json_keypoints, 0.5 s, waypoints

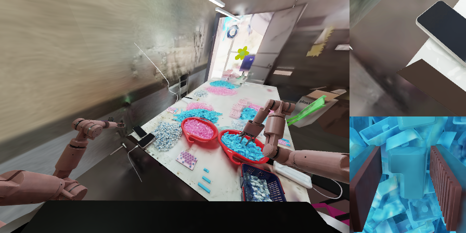R 526 -513 102, -1 0 -100, -62 -78 0, 32. L 628 446 180, 73 2 -69, 2 -100 0, 81. Base. Camera 57 2 704, 80 1 -61, 1 -100 0
{"right": {"points": [527.0, -512.4, 221.7, 542.4, -492.0, 101.6, 510.0, -533.0, 101.9]}, "left": {"points": [541.1, 443.5, 262.5, 629.4, 395.2, 179.8, 627.0, 496.4, 180.1]}, "base": [0.0, 0.0, 0.000]}

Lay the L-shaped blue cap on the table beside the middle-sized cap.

{"right": {"points": [527.0, -510.0, 235.3, 538.3, -493.9, 115.3, 513.7, -525.1, 115.4]}, "left": {"points": [541.1, 443.4, 262.6, 629.4, 395.1, 180.1, 627.1, 496.2, 180.3]}}
